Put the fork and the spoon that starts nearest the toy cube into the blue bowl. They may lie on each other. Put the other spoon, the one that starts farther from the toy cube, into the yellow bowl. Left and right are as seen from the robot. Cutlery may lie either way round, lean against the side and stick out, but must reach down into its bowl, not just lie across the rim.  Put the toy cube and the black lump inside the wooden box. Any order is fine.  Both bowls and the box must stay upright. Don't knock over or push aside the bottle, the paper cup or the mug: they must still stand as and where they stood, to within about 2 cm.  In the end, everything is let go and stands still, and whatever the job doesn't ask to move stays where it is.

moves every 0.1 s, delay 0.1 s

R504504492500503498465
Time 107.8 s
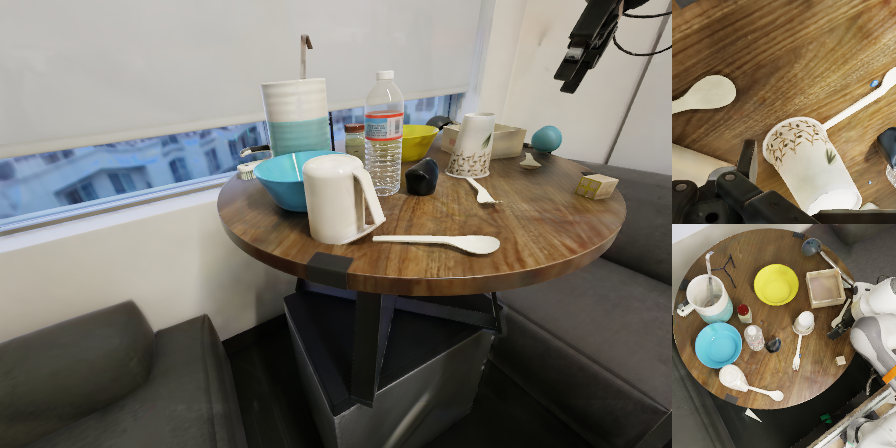C529 R588514373469595496432475432089e651440262

R507509484500507496465
R514517471500516491468
R520523460501523487478
R521527455501528485487
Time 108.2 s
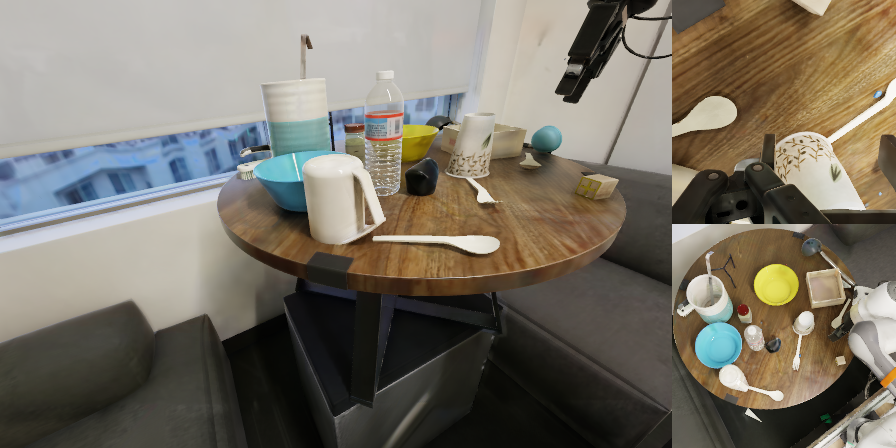C529 R589517369473596496425477438063e650441259

R521531455502530484500
R519534461502529484500
R516536467501528485500
R513534478501523488500
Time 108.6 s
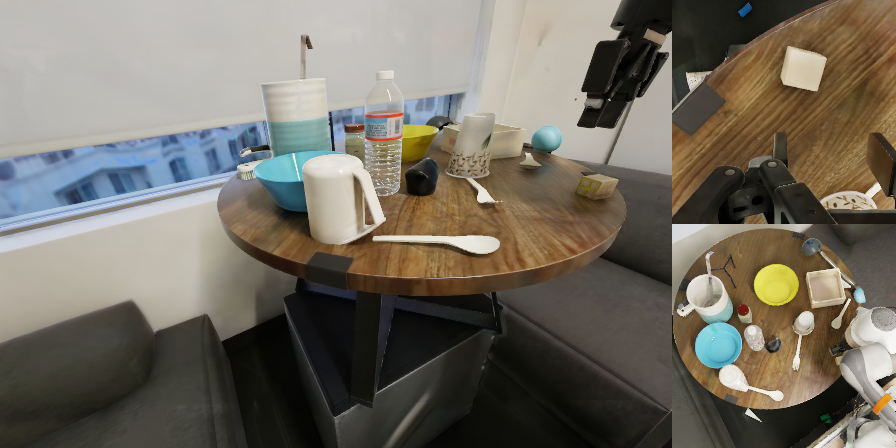C529 R594526356489599498409489461055e648444247

R510532486501519490500
R508525494501513493500
R506520499501510495500
R505512502502506497500
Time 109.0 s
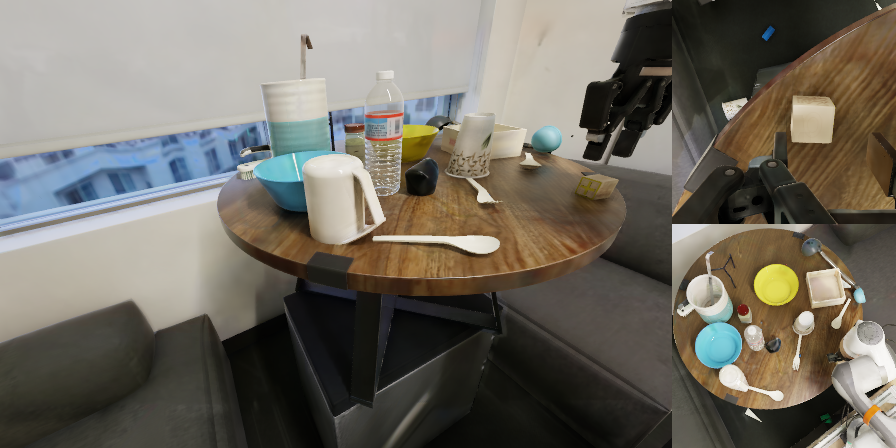C529 R596536350498600498403497477055e645446242

R504506504502504497500
R504503504502503498500
R503501504502502498500
R503501504502502498500
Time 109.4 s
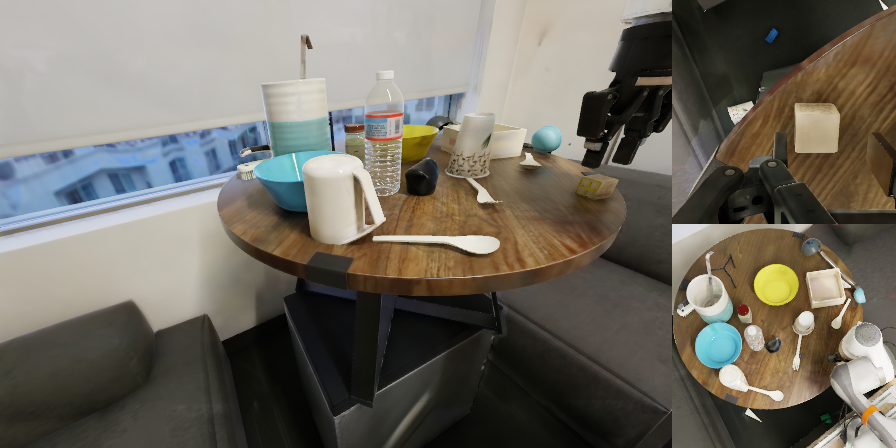C529 R596538350499600498402498480055e644445243

R503501504502502498500
R503501503
R502501502
hold
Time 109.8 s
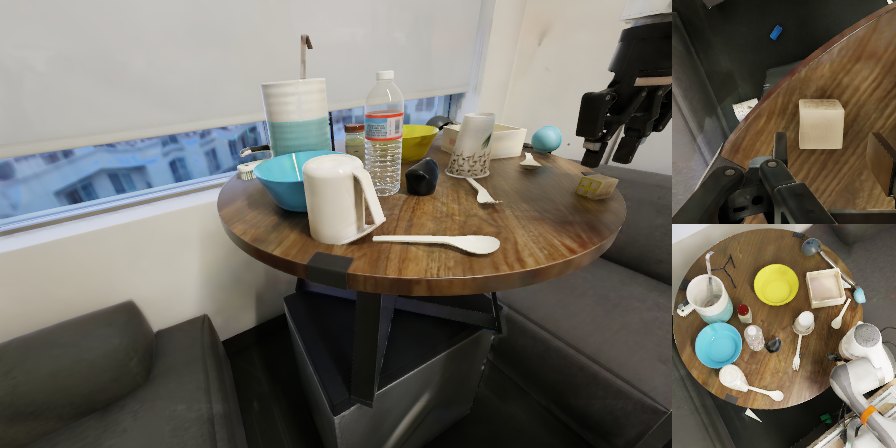C529 R597538351500600499402500481055e644445242

hold
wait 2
R499506499
R499510499
R499513499
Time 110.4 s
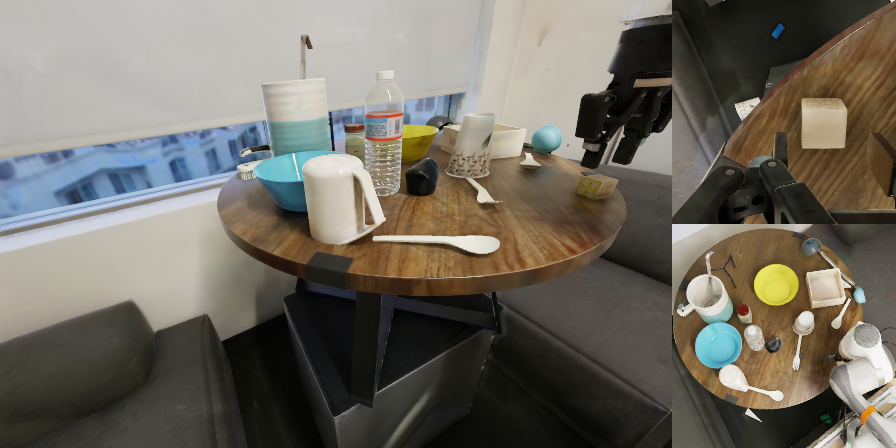C529 R597538351500600500402500482055e644445242

R499513499
R499510499
R499509499
R499509499
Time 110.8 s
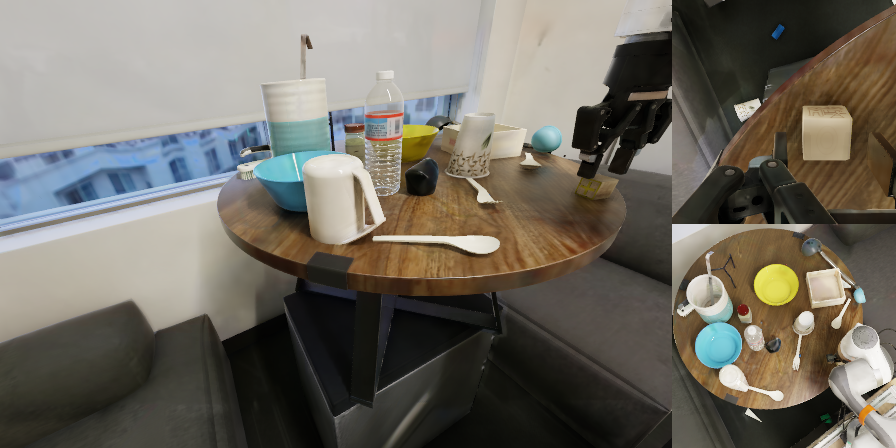C529 R597542351501600500402501482055e643445243

R499509499
R499508499
R499505500
R499502500
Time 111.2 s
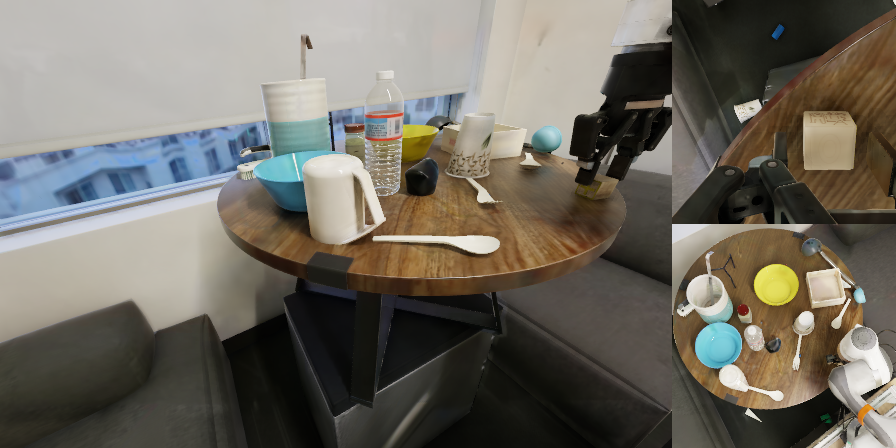C529 R597545351501600500402501482055e643444244

hold
hold
hold
R499500500500499500460
R499500500500499500460
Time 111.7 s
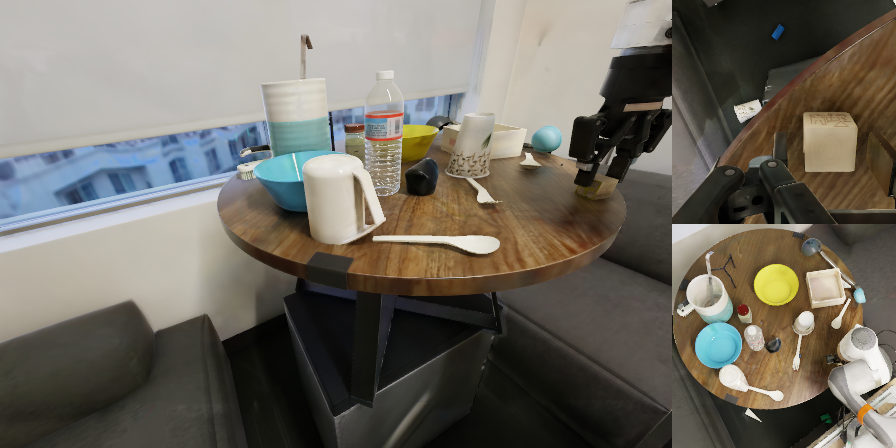C529 R597545351501600500402501482053e643444244

R499500500500499500460
R499500500500499501460
R499500499500499501468
R499500499500499500470
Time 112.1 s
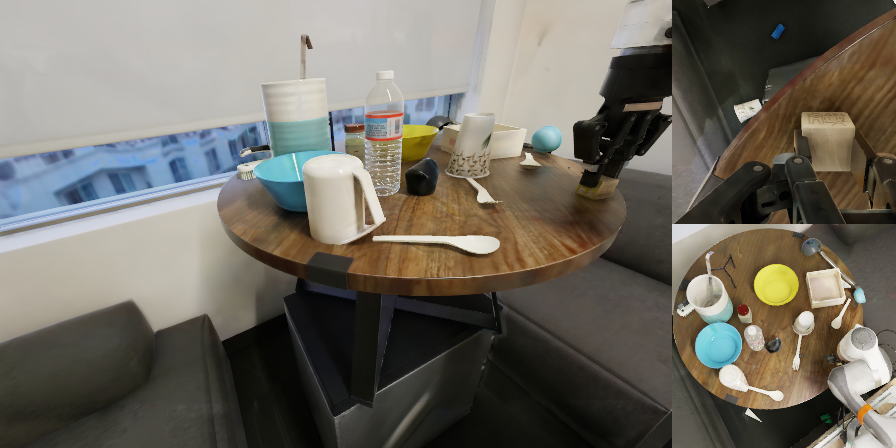C529 R597545351501600500402501482031e643444244

R499500499500499500470
R499500499500499500470
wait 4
R500493500
R500486500
R501471500
R501457500
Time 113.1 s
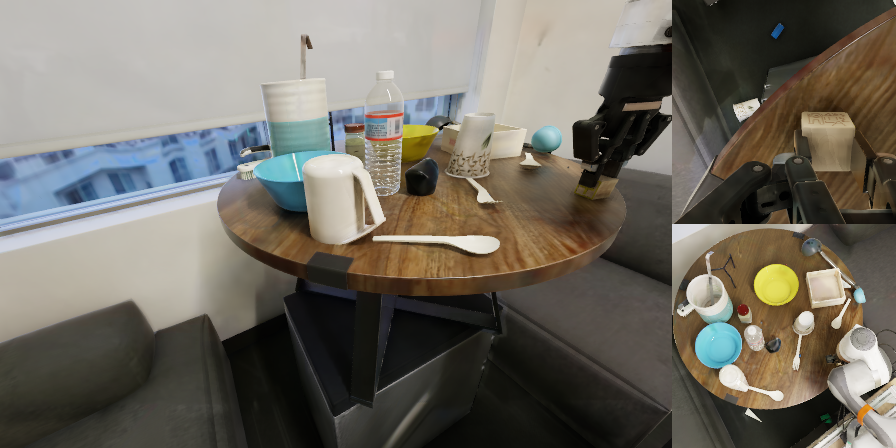C529 R596544351500600500402501481031e643444244

R501451499
R501451498
R501465497
R502478497
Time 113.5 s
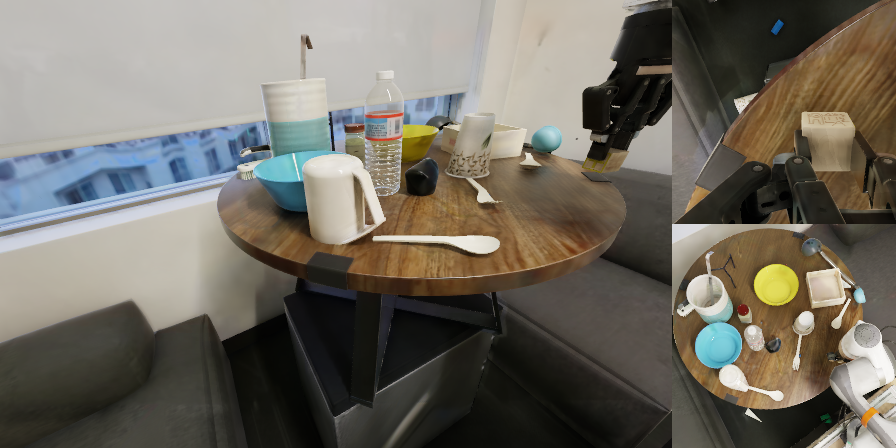C529 R596533351500600501402500481031e644446241

R502489497
R502493497
R502494497
R502494497
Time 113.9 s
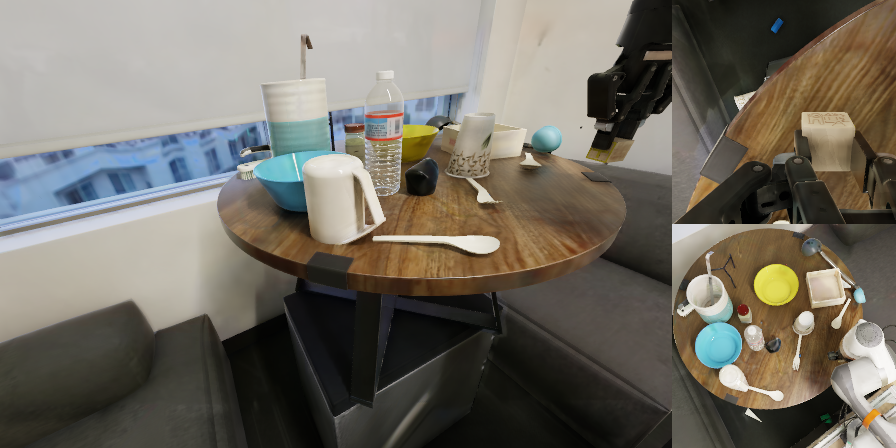C529 R596530351500600501402500481031e645447240

R501494499
R501495500
R500497500
hold
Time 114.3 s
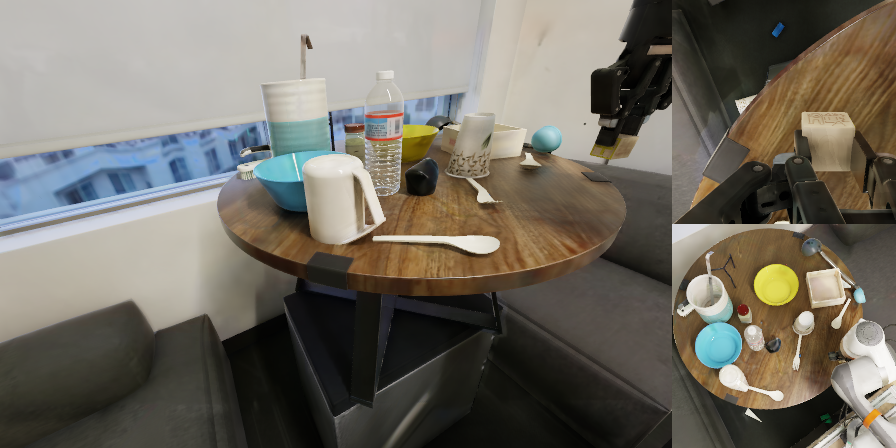C529 R597529351501600500402501481031e645447240

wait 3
R499493506
R498485512
R495474531
R492466548
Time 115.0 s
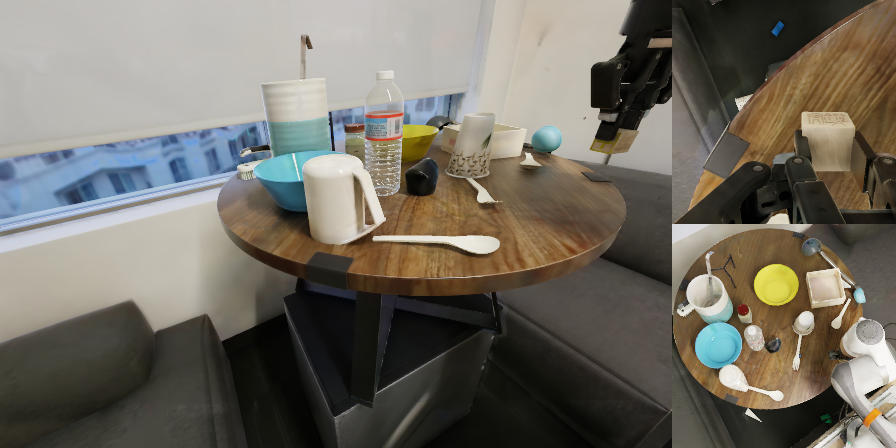C529 R596526352500600501402501480031e644446242

R490466566
R488469578497501500490
R487480586496502499490
R486488590496502499490
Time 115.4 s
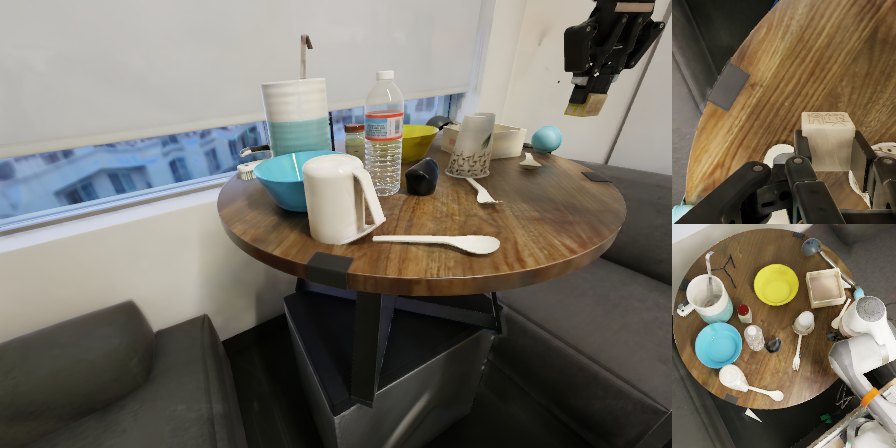C529 R593515368499600503402499481031e639440254

R485500592496502498490
R484508593497502498490
R483517590498502499490
R483524587
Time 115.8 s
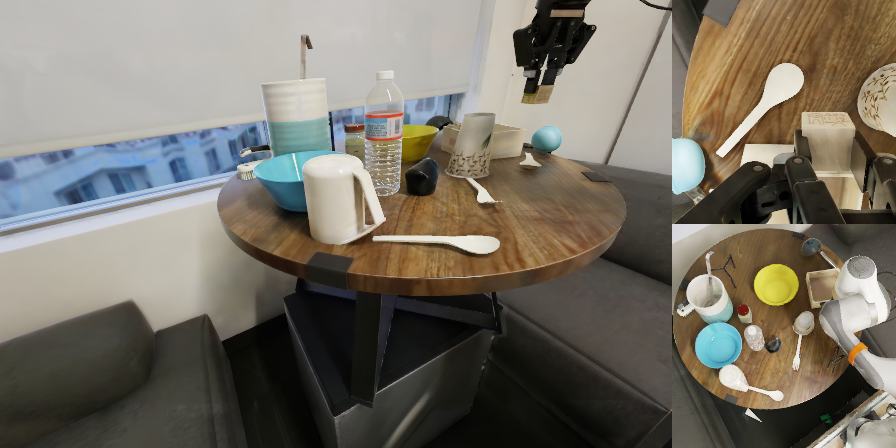C529 R588515395500600500401500483031e629435281

R484531575500502500490
R484536563
R486538543
R488538526
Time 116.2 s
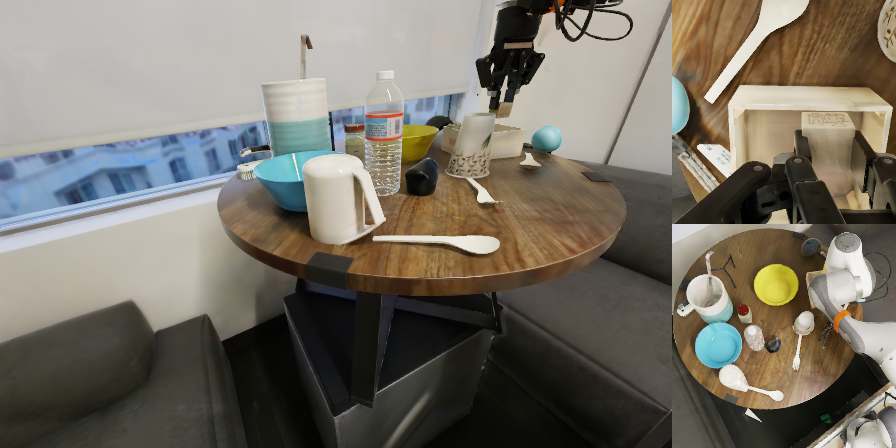C529 R585525413502600498401501484031e622437299

R491535513
R493532505
R495529501502502502490
R495529498502502502490
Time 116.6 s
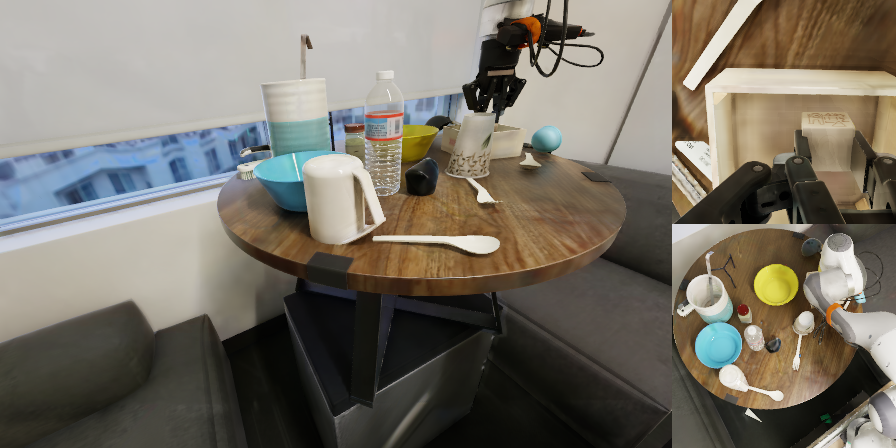C529 R584534416502600498401502484031e619439306

R496524498502502502490
R496520498502502502490
R496513498502502502490
R496508498502502502490
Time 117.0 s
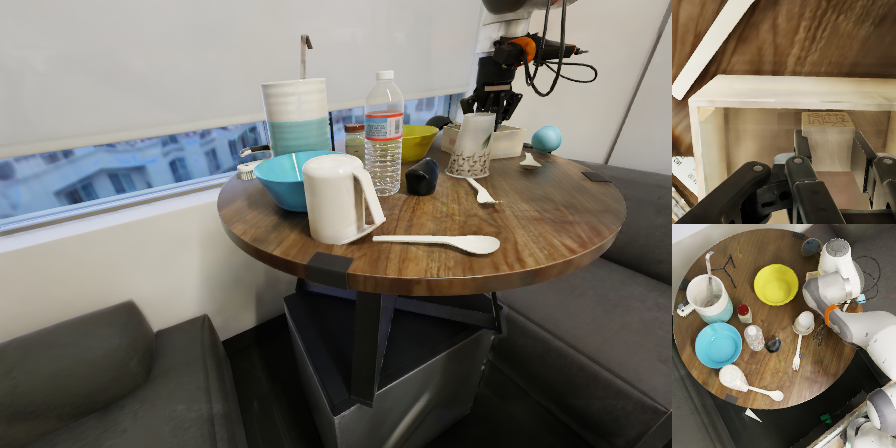C529 R583541416502600498401502484031e619439307

R496505498502502503514
R496505498502502502511
R496504497501502502511
R497503497501502502505
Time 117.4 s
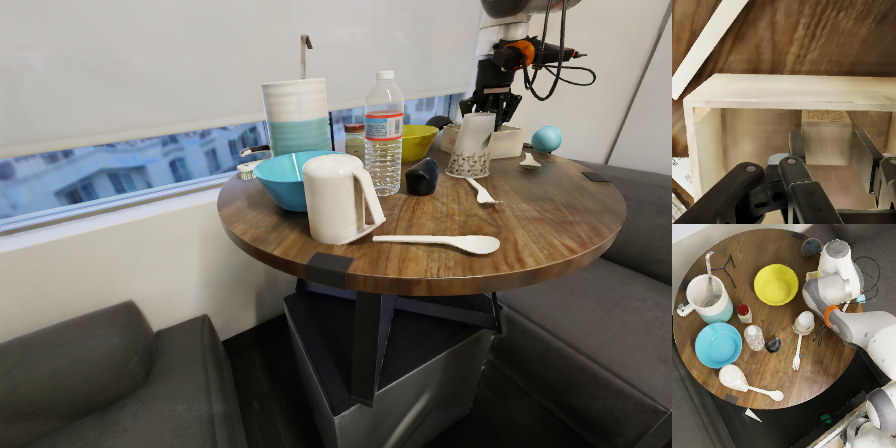C529 R583542416502600499401502484042e618439307

R497501497
R498499498
R499497498
R500496498
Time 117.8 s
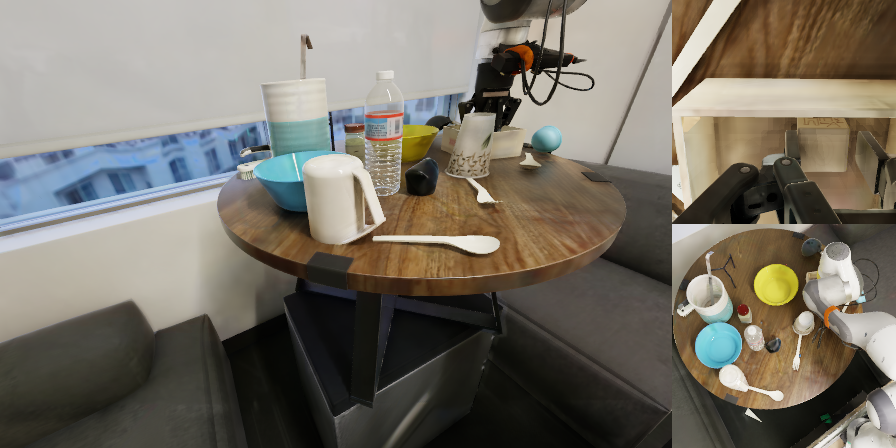C529 R582543416500600499401500485042e619439307

R500497499
hold
hold
hold
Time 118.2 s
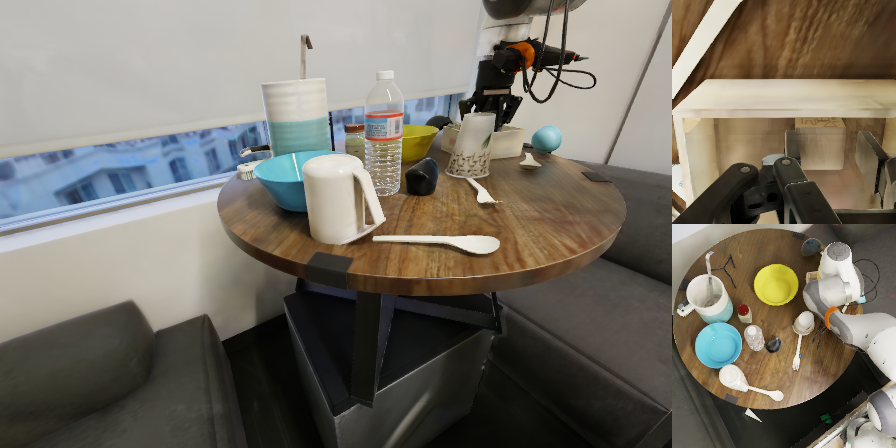C529 R582542415500600500401500486042e619439306

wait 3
R500494500500498500500
R500488501500496500500
R501479501501493500500
R503471501501490500500
R505460500501486500500
